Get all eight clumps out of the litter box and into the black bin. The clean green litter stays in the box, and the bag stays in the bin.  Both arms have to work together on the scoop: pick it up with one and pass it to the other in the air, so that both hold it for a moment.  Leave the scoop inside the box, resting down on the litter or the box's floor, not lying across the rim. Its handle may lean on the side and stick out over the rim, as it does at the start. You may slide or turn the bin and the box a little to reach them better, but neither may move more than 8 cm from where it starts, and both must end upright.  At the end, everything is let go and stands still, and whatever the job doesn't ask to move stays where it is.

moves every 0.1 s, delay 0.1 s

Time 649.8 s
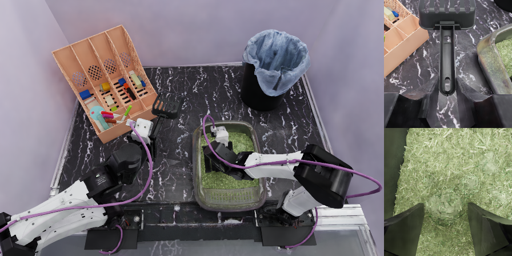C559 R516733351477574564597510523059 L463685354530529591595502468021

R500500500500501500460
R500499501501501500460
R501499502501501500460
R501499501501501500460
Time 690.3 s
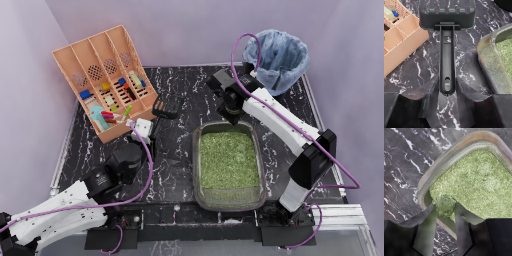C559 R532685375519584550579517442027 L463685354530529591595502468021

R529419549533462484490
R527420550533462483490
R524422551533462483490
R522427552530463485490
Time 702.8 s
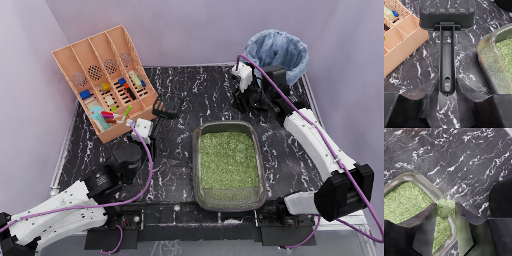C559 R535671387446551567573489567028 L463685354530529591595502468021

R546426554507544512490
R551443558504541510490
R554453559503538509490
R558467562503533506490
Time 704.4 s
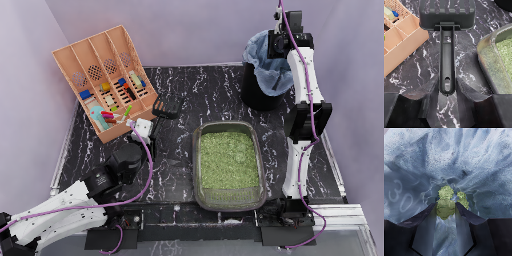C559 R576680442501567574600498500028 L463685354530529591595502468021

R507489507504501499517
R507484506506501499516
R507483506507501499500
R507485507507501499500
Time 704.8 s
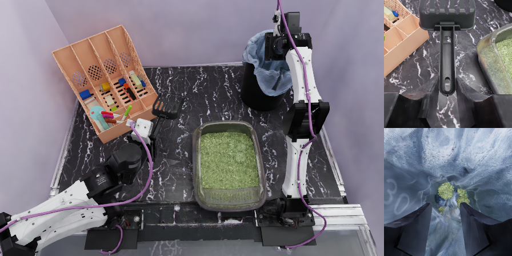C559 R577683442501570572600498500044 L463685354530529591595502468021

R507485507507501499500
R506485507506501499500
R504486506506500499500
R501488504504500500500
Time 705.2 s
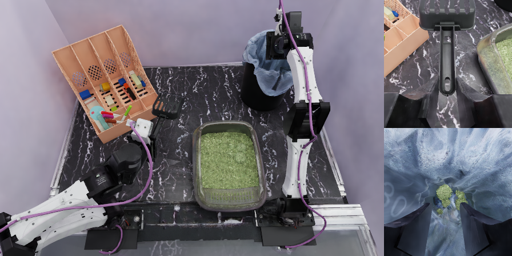C559 R578682443502568573600498499044 L463685354530529591595502468021

R499489503504499500500
R499491501
R499493500
R499494499
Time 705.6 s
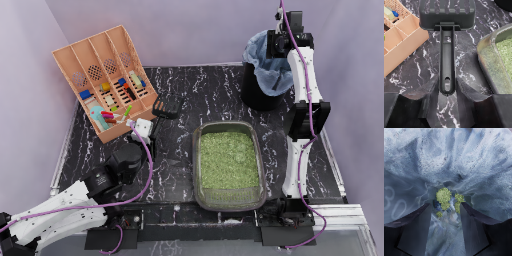C559 R578681444502566575600498498044 L463685354530529591595502468021

R499495498
R499496497
R499496497
R499497497
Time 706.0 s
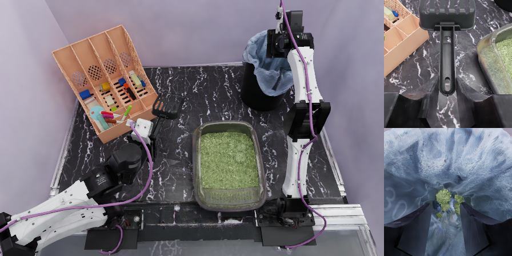C559 R578679444502565576600498499044 L463685354530529591595502468021

R499500498
R500504499
R500507500
R500508500
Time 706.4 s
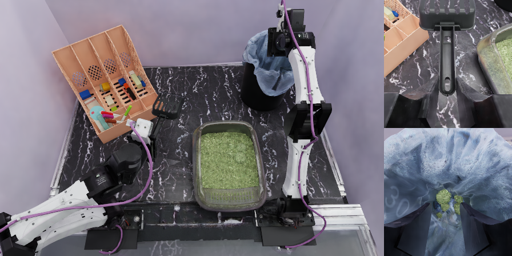C559 R578677444502564577600498499044 L463685354530529591595502468021

R500507500
R499482494505500500500
R497455488512500500500
R495432480518500500500
R492407479526499500500
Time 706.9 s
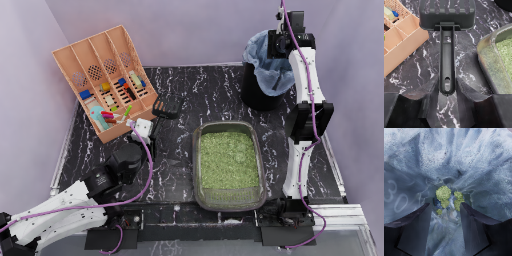C559 R578675440502564577600498499044 L463685354530529591595502468021

R482411469526497500500
R471429460521494501500
R460458447513491501500
R447475440509487501500
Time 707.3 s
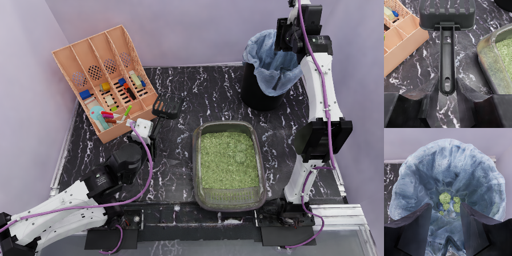C559 R575650425501545589600497501044 L463685354530529591595502468021

R442493437504484500500
R444500437502483500500
R449513442499483498500
R452527445495482497500
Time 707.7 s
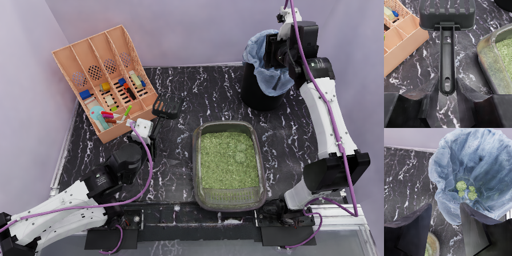C559 R559648403486543589599497516044 L463685354530529591595502468021

R455546448490481495500
R457559451487480493500
R459570451484480491500
R460574450482479490500
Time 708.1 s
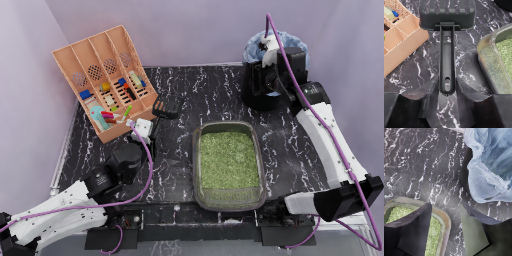C559 R547663386473553580593494535044 L463685354530529591595502468021

R461575449481479490500
R463575447481478490500
R467577450482480491500
R470577454484482491500
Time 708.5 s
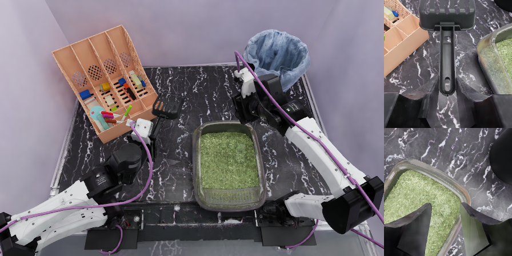C559 R537682372464567565585494553044 L463685354530529591595502468021

R478576468489487494500
R482573482494491497500
R487564495498495499500
R487554503501497501500
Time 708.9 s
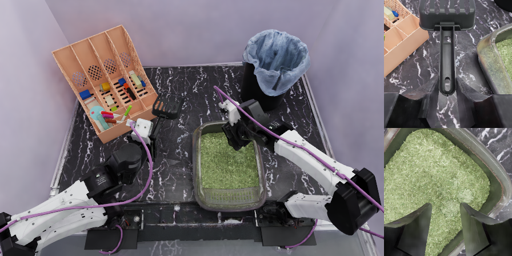C559 R533707360463579549577496564044 L463685354530529591595502468021

R486540508503498502500
R487532509503498502500
R488518507502499502500
R489509506
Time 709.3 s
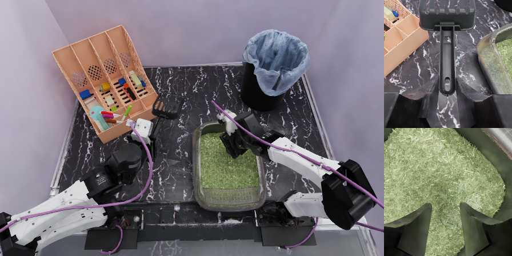C559 R532721360462578550576496565044 L463685354530529591595502468021

R491505503
R493506501
R495508499
R496508498
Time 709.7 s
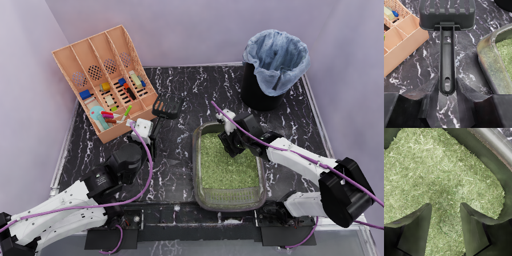C559 R530721361460576551575495565044 L463685354530529591595502468021

R498505499
hold
hold
hold
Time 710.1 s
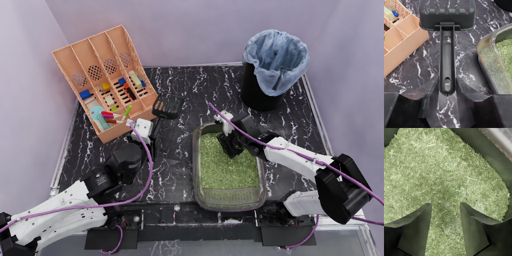C559 R530722361461578550575496566044 L463685354530529591595502468021

hold
R501512498496500498500
R502525497492500495500
R504533495490500493500
R506533493490500492500
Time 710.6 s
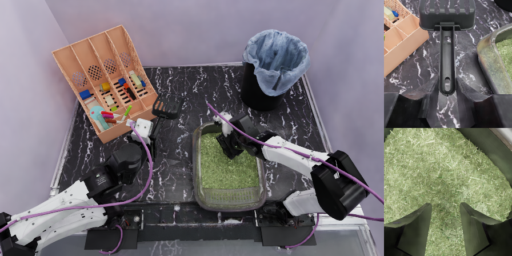C559 R530728360465582544575497566044 L463685354530529591595502468021

R504522495493500495500
R503515496495500496500
R501508498497500498500
R501503499
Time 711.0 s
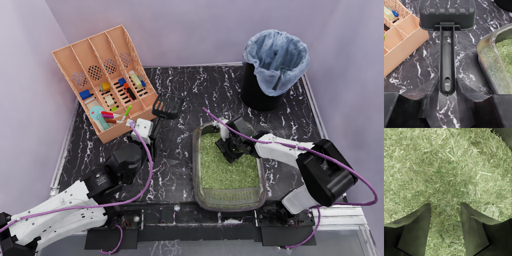C559 R531735358469587539575498566044 L463685354530529591595502468021

hold
hold
R500500500500500500460
R500500500500500500460
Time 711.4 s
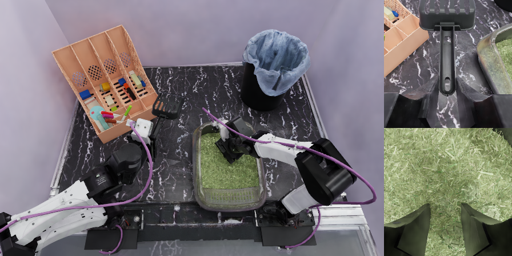C559 R531735358469587538575498566032 L463685354530529591595502468021

R501500500500500499468
R501500499500500499470
R501500499500500499470
R500500499499500500470
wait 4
R499494501502500501490
R498487503504500502490
R496472506508500506490
R493457509513500509490
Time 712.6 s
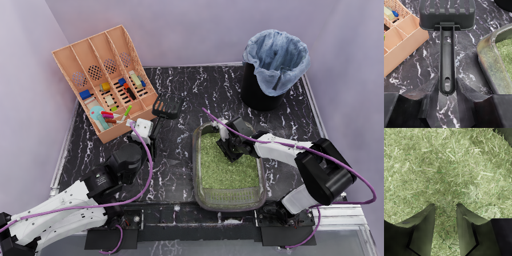C559 R531734358468587539575498566030 L463685354530529591595502468021

R493432509513500509490
R494416508510500507490
R498408508507501505490
R503408508506502504490
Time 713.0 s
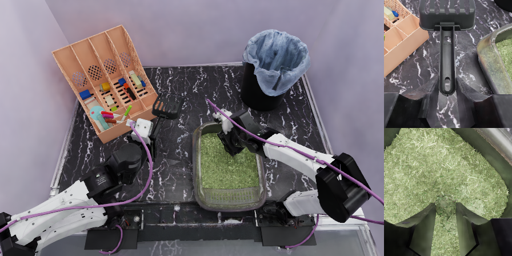C559 R528712363460577550575496566030 L463685354530529591595502468021

R518419515506507503490
R530427523507512503490
R539430537510517505490
R540428544514519507490
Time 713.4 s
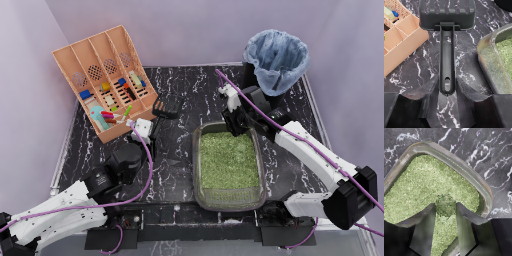C559 R531690369461571558580495560030 L463685354530529591595502468021

R538426549516519508490
R536426552517519509490
R536430556517520508490
R538433557517520508490
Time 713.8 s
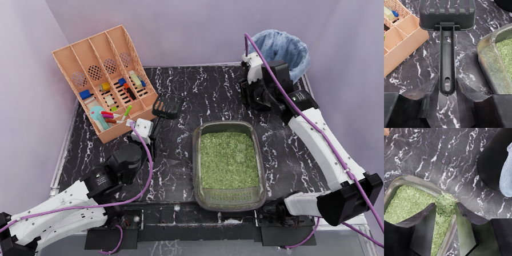C559 R544665386470557577591494540030 L463685354530529591595502468021

R540441560515520507490
R543446564514520507490
R546459570512519505490
R549471573510518504490
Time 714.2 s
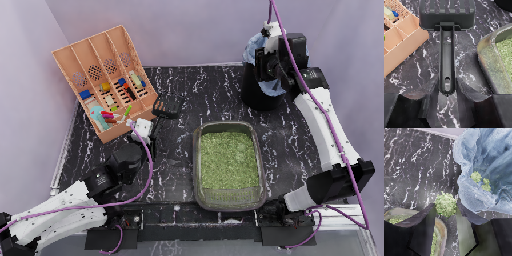C559 R555652404483547586598497521030 L463685354530529591595502468021

R552485577507517502490
R554493579505516501490
R548505571501513500490
R542517560497511500490
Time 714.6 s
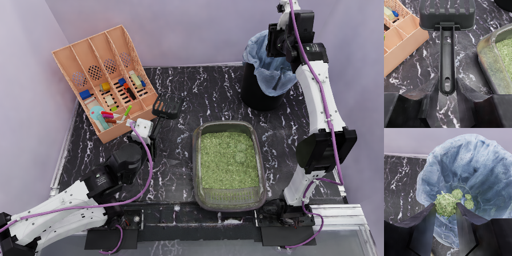C559 R570652429496545589600498506030 L463685354530529591595502468021

R530537540491508500490
R521550527487505499490
R514554515485503499490
R512548512486503499490
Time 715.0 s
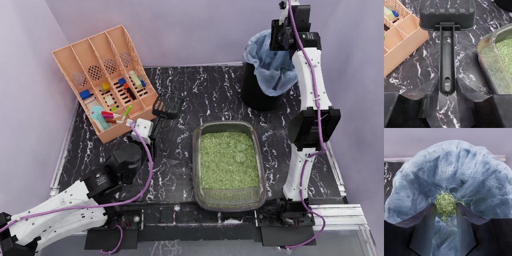C559 R575669441500557582600498501030 L463685354530529591595502468021

R512534509490502499490
R512522506493502499490
R511508502497502499528
R511497501500502499528
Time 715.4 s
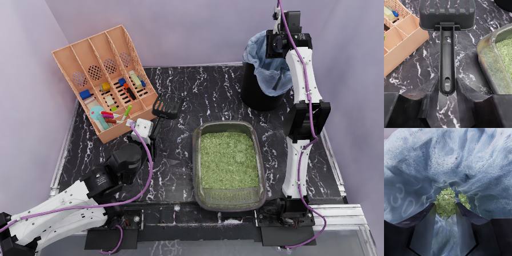C559 R576680443500566575600499501031 L463685354530529591595502468021

R510492501502502499526
R510490502503502499500
R510492502503502499500
R510492502503502499500
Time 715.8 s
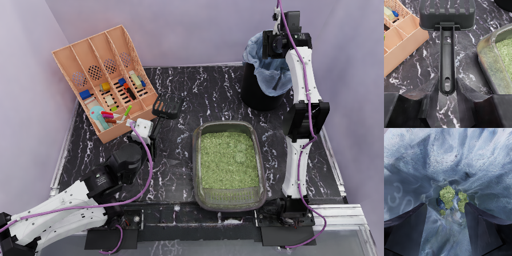C559 R576681443500567574600499501057 L463685354530529591595502468021

R509493502503502499500
R507493502
R503493502
R500493502
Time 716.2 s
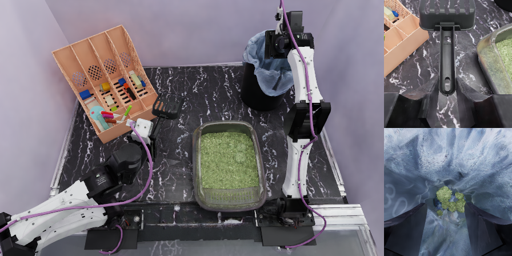C559 R578681443502567574600498499057 L463685354530529591595502468021

R499494501
R499495501
R499496500
R499497499
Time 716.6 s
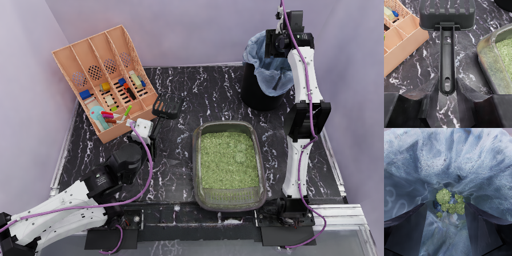C559 R579680444502566575600498499057 L463685354530529591595502468021

R499498498
R499498498
R499498498
R499497498
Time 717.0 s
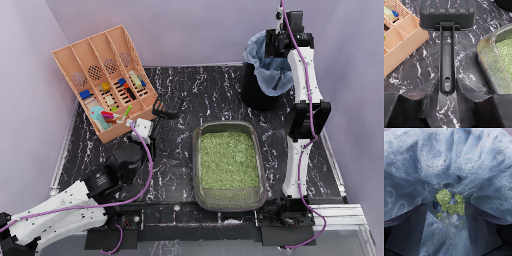C559 R579680444502566575600498499057 L463685354530529591595502468021

R499497498
R499497498
R499498499
hold
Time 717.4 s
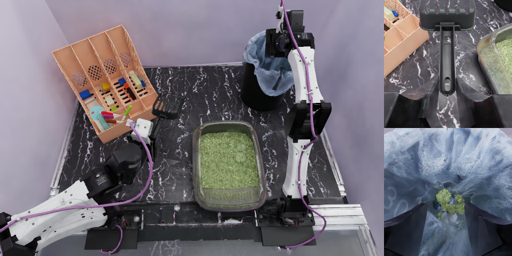C559 R579679444502565576600498499057 L463685354530529591595502468021

R499502500
R499502500
hold
R500502500
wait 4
R499477493506500500500
R498451487513500500500
R495430480519499500500
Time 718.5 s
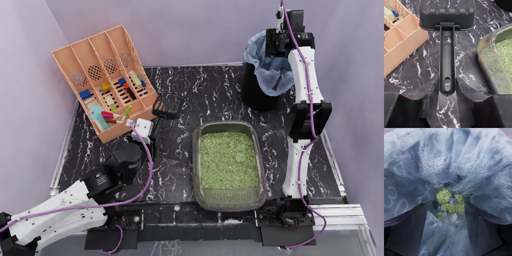C559 R578679442502566575600498498057 L463685354530529591595502468021

R494409478525499500500
R486414468525496500500
R479433458520494501500
R467463443513490501500
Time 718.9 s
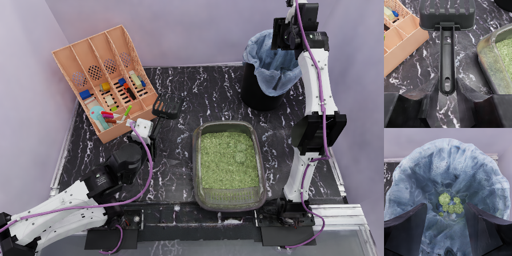C559 R577653430502548588600498499057 L463685354530529591595502468021

R457478436509487501500
R454493434506488501500
R454499434504491502500
R459515439500498503500
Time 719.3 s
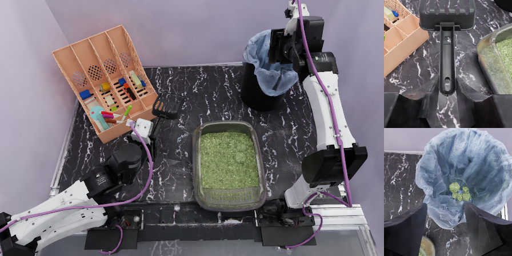C559 R567648409494544590600498508057 L463685354530529591595502468021

R463529442496505504500
R469548447492514505500
R474561450488521505500
R480572451486527505500
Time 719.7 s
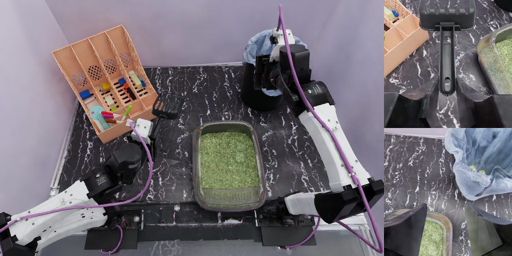C559 R551656386491547588600501509057 L463685354530529591595502468021

R484577451484531505500
R488581449483534505500
R490580448483536505500
R493580451485535503500
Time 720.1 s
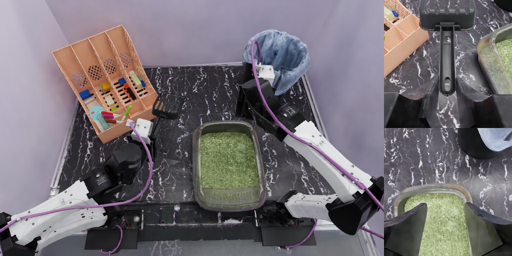C559 R541677369505561579599507488057 L463685354530529591595502468021

R495584456486533502500
R501588468489527499500
R506587478493521498500
R509576489498515498500
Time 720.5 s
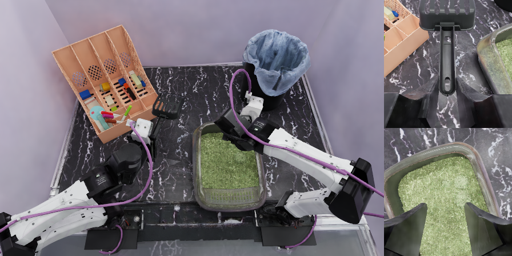C559 R537697358519571568594506467057 L463685354530529591595502468021

R506565498502510499500
R501548504504506500500
R499538506504504499500
R499524506504503499500
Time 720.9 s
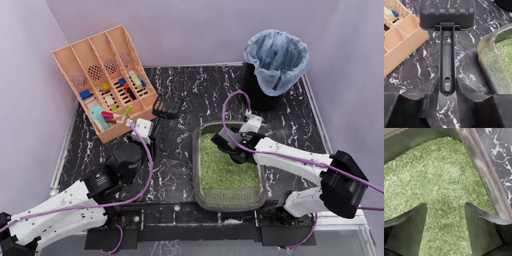C559 R539717355524573564591506459057 L463685354530529591595502468021

R501516504503502497500
R505511502502502496500
R507510500501502495500
R508511498500502494500
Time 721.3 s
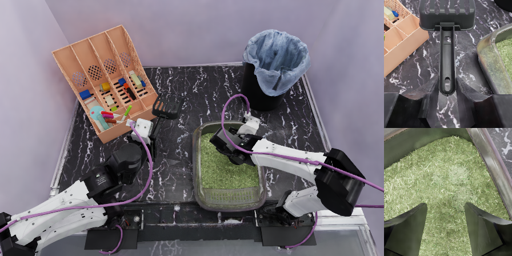C559 R537718357522572566590510458057 L463685354530529591595502468021

R509511498500502494500
R509510497499501494500
R507506498500501496500
R504502499
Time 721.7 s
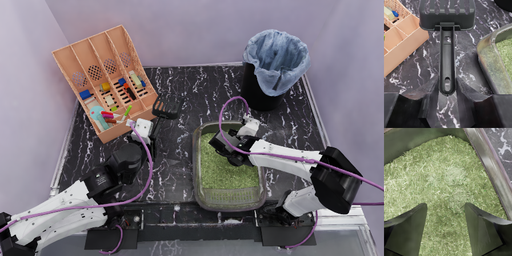C559 R538721356527571565590506457057 L463685354530529591595502468021

hold
hold
hold
hold
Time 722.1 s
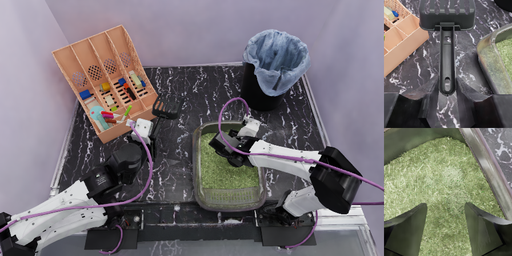C559 R539721356528570566590505457057 L463685354530529591595502468021

hold
R504513498496499495500
R509525496492500490500
R511534494490500487500
R512534493489500487500
R510525495492500491500
R507517497494500494500
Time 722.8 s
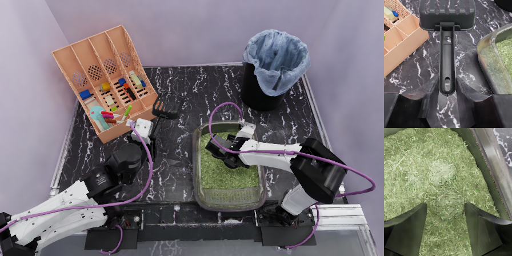C559 R542731354537572558589488457057 L463685354530529591595502468021

R504509499496500496500
R502505500498500498500
R501501500
R502501500
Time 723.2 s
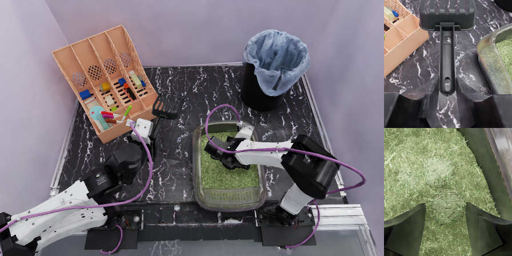C559 R542733354539572557589486457057 L463685354530529591595502468021

hold
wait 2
R501501500498499499460
R500501500498499499460
R500501500499499500460
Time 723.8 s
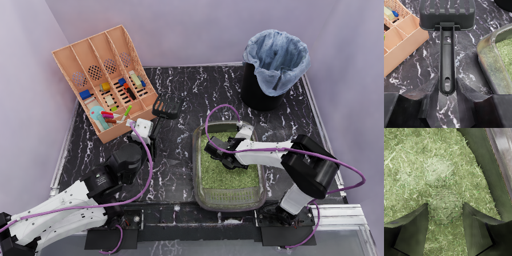C559 R542734354539572557589485458044 L463685354530529591595502468021

R500500500499500500460
R500500500499500500460
R500500500499500500460
hold
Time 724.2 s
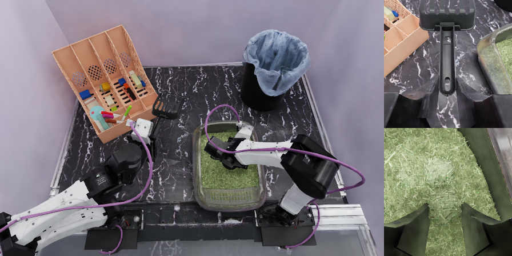C559 R542734354539572557589485458044 L463685354530529591595502468021

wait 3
R497494501501500503490
R495488502503500505490
R491473505508500511490
R487457508512500517490
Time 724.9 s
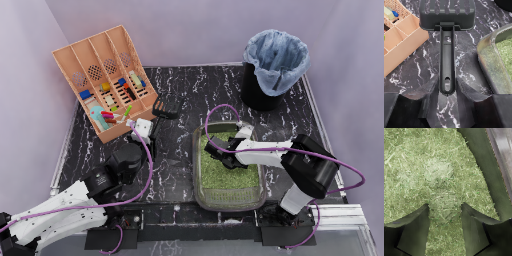C559 R542733354538573557590486458044 L463685354530529591595502468021

R488432508512500516490
R492417506510500512490
R496409506506498506490
R502409507505497503490
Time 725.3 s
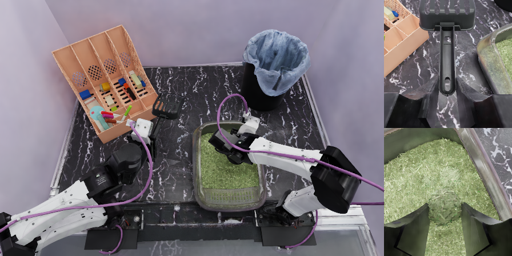C559 R538711358527571566590505458044 L463685354530529591595502468021

R514415517506491498490
R523420527508485495490
R527423539512479494490
R524420548515473494490
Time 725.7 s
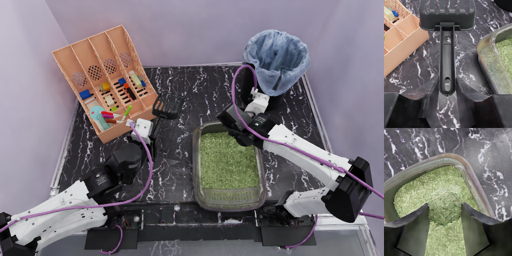C559 R545689365525567570593504463044 L463685354530529591595502468021

R517416555519469495490
R511411561521466496490
R508411564522466496490
R506412566523466497490
